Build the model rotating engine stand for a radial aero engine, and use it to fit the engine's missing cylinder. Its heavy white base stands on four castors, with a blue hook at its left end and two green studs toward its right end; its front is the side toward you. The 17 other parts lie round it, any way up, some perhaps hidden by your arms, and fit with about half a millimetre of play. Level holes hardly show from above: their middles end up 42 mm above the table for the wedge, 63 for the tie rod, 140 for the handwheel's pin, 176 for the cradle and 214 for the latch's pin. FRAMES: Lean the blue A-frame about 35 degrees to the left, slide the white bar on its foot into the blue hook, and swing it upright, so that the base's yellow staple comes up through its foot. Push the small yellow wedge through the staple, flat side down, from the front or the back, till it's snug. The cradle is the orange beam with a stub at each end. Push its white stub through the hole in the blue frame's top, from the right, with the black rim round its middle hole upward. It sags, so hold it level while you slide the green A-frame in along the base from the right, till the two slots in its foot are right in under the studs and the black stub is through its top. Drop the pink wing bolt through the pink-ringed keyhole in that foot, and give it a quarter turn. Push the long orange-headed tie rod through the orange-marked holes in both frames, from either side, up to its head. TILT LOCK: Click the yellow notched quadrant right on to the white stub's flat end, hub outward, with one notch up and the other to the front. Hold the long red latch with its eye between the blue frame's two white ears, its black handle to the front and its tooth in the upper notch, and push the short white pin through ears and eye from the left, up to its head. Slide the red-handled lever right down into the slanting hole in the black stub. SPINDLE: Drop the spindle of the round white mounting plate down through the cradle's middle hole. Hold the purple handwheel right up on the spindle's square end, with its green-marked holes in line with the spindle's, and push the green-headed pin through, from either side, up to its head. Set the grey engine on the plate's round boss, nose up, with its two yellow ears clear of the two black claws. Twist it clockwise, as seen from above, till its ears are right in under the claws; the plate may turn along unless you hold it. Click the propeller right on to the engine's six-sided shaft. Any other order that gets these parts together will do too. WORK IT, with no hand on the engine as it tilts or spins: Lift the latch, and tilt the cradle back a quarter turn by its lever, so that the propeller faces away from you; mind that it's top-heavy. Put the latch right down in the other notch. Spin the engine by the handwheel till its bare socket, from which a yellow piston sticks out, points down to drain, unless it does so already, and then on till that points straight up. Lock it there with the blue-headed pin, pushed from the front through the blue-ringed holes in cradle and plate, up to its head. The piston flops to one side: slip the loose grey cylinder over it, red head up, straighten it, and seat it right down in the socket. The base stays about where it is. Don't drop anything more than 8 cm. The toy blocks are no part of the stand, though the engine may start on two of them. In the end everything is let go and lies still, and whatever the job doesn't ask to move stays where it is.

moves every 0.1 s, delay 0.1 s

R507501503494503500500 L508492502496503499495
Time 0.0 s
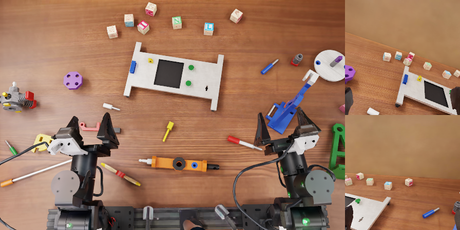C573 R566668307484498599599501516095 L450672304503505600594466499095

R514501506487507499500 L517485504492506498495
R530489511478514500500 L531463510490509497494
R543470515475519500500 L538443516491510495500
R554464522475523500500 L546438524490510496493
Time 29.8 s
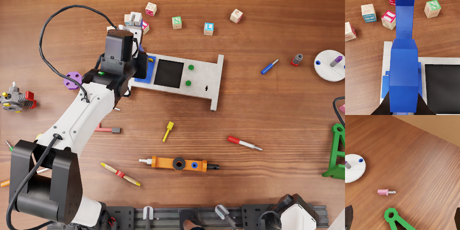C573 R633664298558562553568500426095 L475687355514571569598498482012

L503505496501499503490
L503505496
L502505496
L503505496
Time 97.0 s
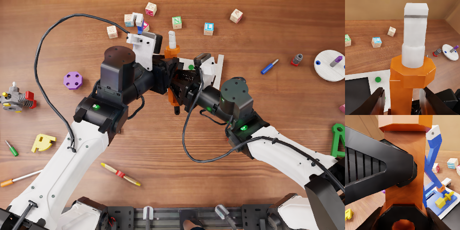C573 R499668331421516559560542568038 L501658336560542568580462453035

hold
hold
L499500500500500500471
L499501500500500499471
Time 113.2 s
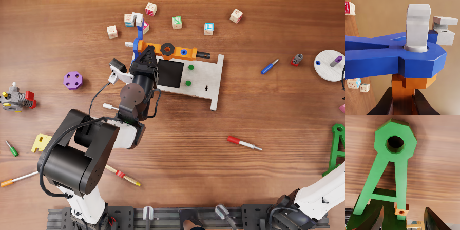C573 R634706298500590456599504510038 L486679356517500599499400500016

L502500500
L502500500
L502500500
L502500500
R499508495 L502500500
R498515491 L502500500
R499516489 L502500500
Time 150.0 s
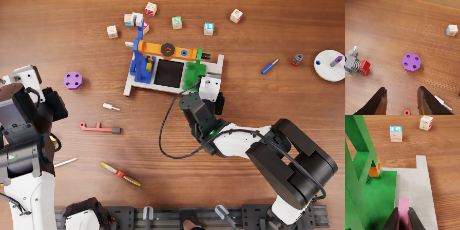C573 R528705342515543589599499484009 L423663316475562575595500532031

hold
hold
R500503499
R500505500
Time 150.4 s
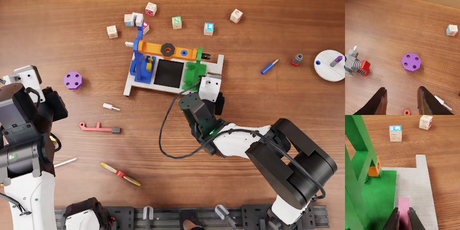C573 R528706342515543589599499484009 L423663316475562575595500532031

R500507500
R500507500
R501506500
R501505499
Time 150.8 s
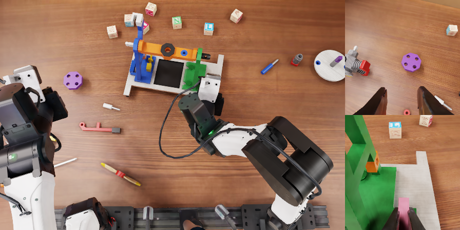C573 R528708342515544589599499483009 L423663316475562575595500532031

R501503499
R500503499
R500503499
R500503499
R500503499
R500503499
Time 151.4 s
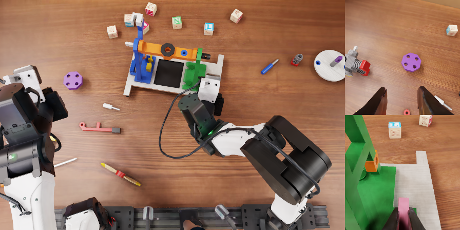C573 R528708342516543589599499483009 L423663316475562575595500532031

R500503499
R501503499
R500503499
R500503499
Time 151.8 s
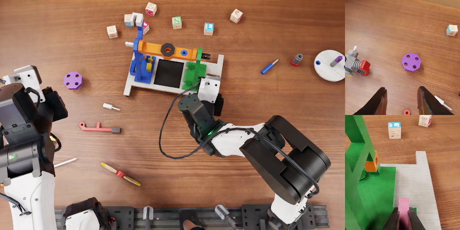C573 R528708342516543589599499483009 L423663316475562575595500532031

R500503499
R500503499
R499503499
R499503499499496500493
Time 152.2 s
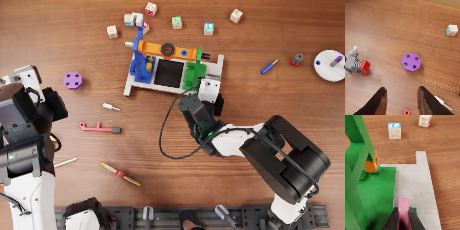C573 R528708342516542589599499483009 L423663316475562575595500532031

R500503499499493500493
R500503499498490499493
R499502500498489498493
R499502500497487498493
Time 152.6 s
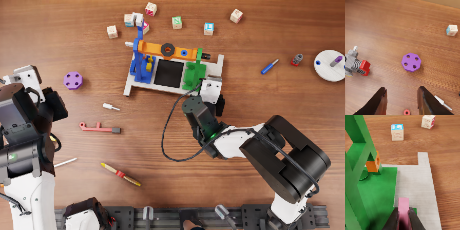C573 R528708342511541591599501488009 L423663316475562575595500532031

R499502500497487498493
R499502499497487499493
R499501499498487498493
R499501499498487498493
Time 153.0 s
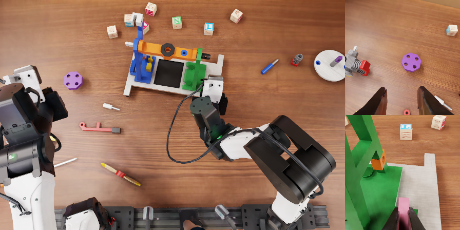C573 R528708342501541591600501498009 L423663316475562575595500532031

R499502499498487498493
R499502499498487498493
R499501499498487498493
R499502499498487498493
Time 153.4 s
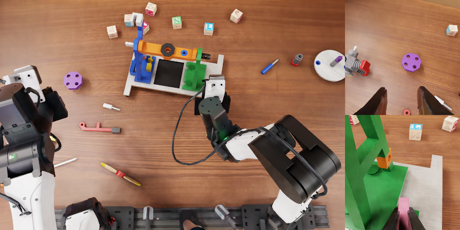C573 R527708342491542590600501509009 L423663316475562575595500532031

R499502499498487498493
R499502499498487498493
R499501499499487498493
R499501498499487498493
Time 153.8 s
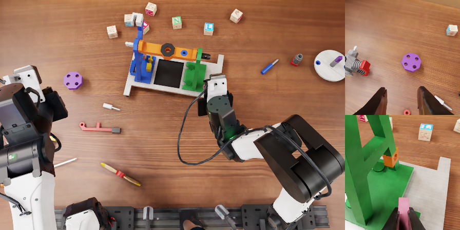C573 R527708342481542589598501520009 L423663316475562575595500532031

R499501498499487498493
R499501498499488498493
R499501498499488498493
R499501498499488498493
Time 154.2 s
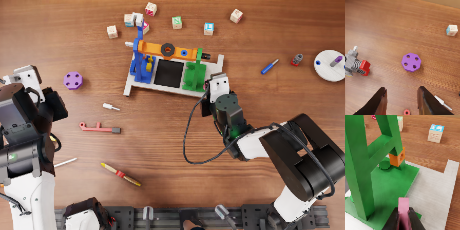C573 R527708342472542586595502531009 L423663316475562575595500532031

R499501498500488498493
R499501498500488498493
R499501498500488498493
R499502498500488498493
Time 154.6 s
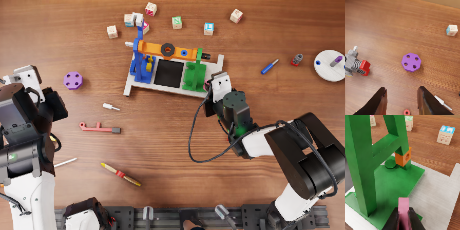C573 R527708342462542582591502541009 L423663316475562575595500532031

R499502498500488498493
R499502498500488498493
R498501498500488497493
R498501498501488497493
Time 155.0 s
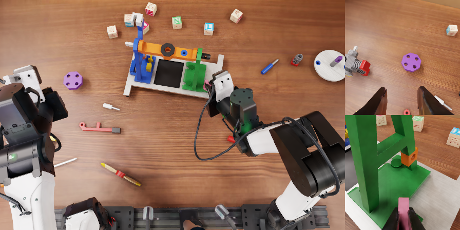C573 R527708342453542578586503550009 L423663316475562575595500532031

R498501499501488497493
R499501499501488498493
R499501499500488498493
R499501499500491498493
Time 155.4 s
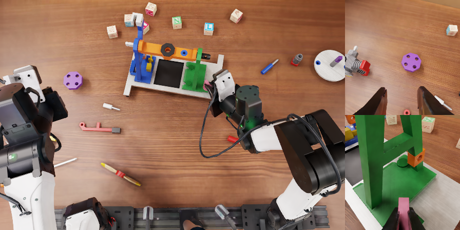C573 R527708342445542573581503559009 L423663316475562575595500532031

R499500499500494498493
R499501499500496498493
R499501499500497498493
hold
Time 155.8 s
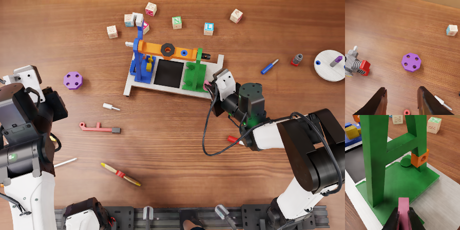C573 R527708341443542571578502562009 L423663316475562575595500532031

hold
R499500500500496499493
R499500500500493499493
R499499500501491499493
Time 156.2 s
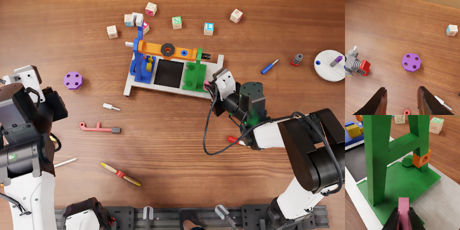C573 R526708342441543568576501565009 L423663316475562575595500532031

R499499500501490499493
R499500499501490499493
R499500499501490500493
R499500499501490500493
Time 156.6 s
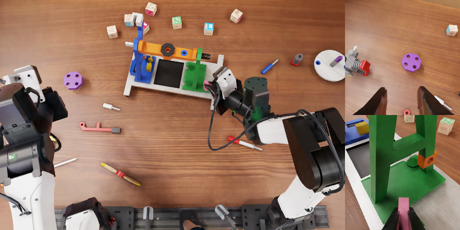C573 R526708341434543562569501572009 L423663316475562575595500532031

R500500499501490500493
R500500499501490500493
R500500499502489500493
R499500499502489500493
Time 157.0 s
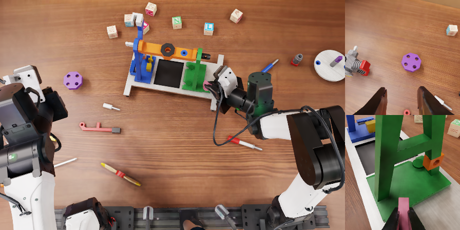C573 R526708341428543555561502579009 L423663316475562575595500532031

R499500499502489500493
R500500499502490500493
R500500499502489500493
R500500499502489500493
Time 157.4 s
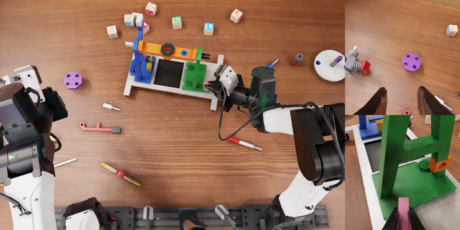C573 R526708341423543547552502585009 L423663316475562575595500532031

R500500499502489500493
R500500499502490500493
R500500499502490500493
R500500500502490500493
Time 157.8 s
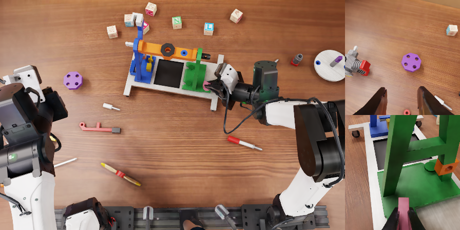C573 R526708341418543538543502590009 L423663316475562575595500532031

R500499500503489500493
R500500500503489501493
R500500500504489501493
R500500500503489501493
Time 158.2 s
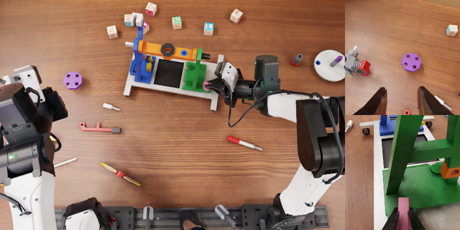C573 R526708341414543527532503595009 L423663316475562575595500532031

R500500500503489500493
R500500500504490500493
R500500500504490501493
R500500500504490501493
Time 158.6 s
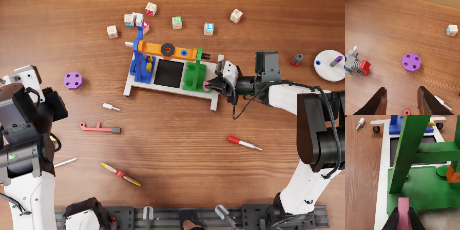C573 R526708341412544519523503597009 L423663316475562575595500532031

R500500500504489501493
R500500500504490501493
R500500500504491501493
R500500500504494501493
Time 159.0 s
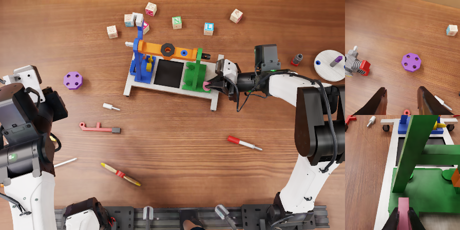C573 R526708341411544510513503599009 L423663316475562575595500532031

R500500500503497501493
hold
hold
hold
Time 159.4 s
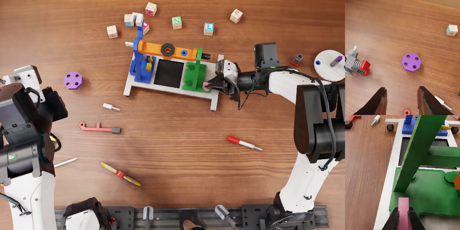C573 R526708340410543509510500599009 L423663316475562575595500532031

R500500501500500501514
R500500501500500501510
R500500501500500500507
R501499502
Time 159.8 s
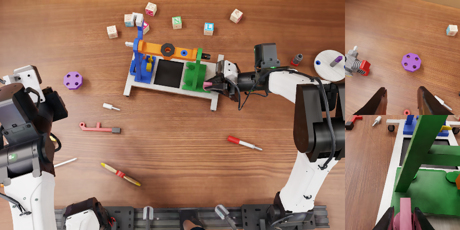C573 R526708340410542508510501600019 L423663316475562575595500532031

R501499502
R501498503
R500499502
R498500501
R504497500
R509495500
R512493501
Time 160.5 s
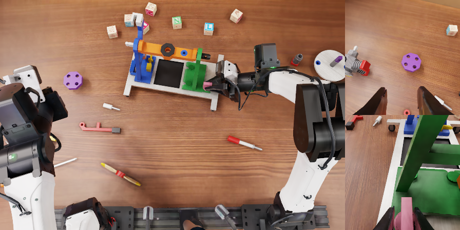C573 R527709339410543507510504599019 L423663316475562575595500532031

R512491503504500499500
R508490503505499500500
R507490502505499500500
R507489502505499500500
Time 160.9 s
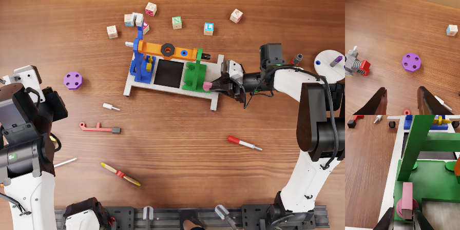C573 R530708339410543508510504599019 L423663316475562575595500532031

R508488502504499500500
R507487503505499501500
R504488504506499501500
R502490503505499501500
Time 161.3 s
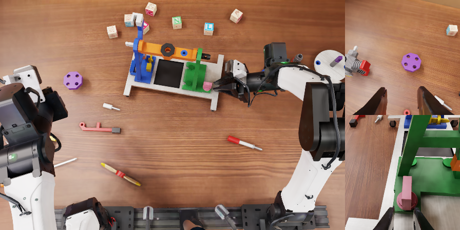C573 R532707339410543508510504599019 L423663316475562575595500532031

R500491502504499501500
R500491502504500500500
R500492502503500500500
R500492501
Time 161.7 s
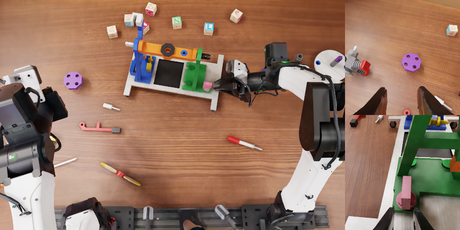C573 R532707339410543507510503599019 L423663316475562575595500532031

R500492501
R500492502
R500493501
R500497500
hold
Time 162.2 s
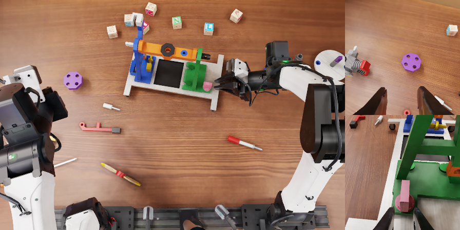C573 R532705340410543508510501600019 L423663316475562575595500532031

hold
hold
R511495499498503498500 L495509497497496495500
R522489499497506495500 L489517495495492491500
R538479500495516487500 L481529490490485484500
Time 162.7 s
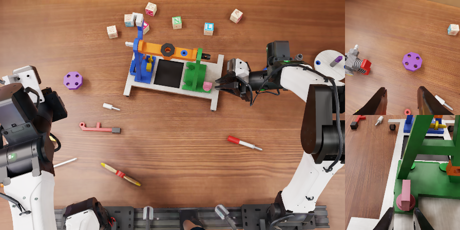C573 R535703339411544509512504599019 L421665315473565572593499536031

R547474502493524480500 L477536486488480478500
R552474498488534477500 L475539481488474474500
R555481494483542478500 L474537478489470472500
R558488491481549482500 L477535474490467471500
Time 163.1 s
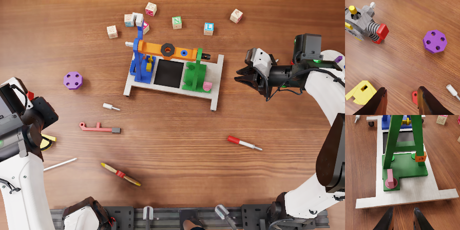C573 R550688340426559532539499592019 L412680307475583550578487561031

R560490490482553485500 L479533472490465471500
R562489488486555490500 L483530469490463471500
R563487487490557493500 L485528468490461472500
R563486483494558497500 L489526466490459472500
